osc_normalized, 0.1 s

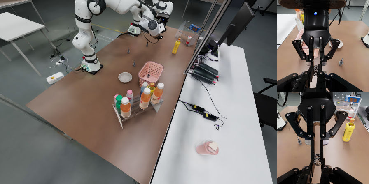R 530 -21 312, -5 77 -64, 100 7 0, 19. L 529 -6 343, 5 -82 -57, -100 -6 0, 13. Camera 844 -1156 876, -22 55 -81, 88 46 7

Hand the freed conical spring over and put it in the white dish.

[0.000, 0.000, 0.000, 0.000, 0.000, 0.000, 1.00, 0.000, 0.000, 0.000, 0.000, 0.000, 0.000, 0.94]
